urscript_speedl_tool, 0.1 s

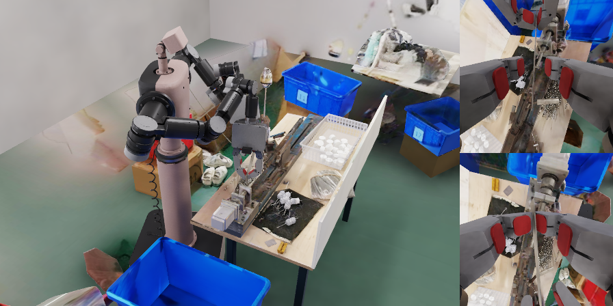R 73 1117 1426, -5 98 -20, -96 0 27, 0. L 97 1077 1570, 15 79 -60, -94 31 16, 51. Camera 1346, 0 56 83, 100 0 0

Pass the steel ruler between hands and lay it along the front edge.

speedl(in_tool([0.000, 0.000, 0.000, 0.00, 0.00, 0.00]), a=5) # right
rq_move(255) # right
speedl(in_tool([-0.002, 0.001, 0.032, 0.00, 0.00, 0.00]), a=5) # left
rq_move(164) # left
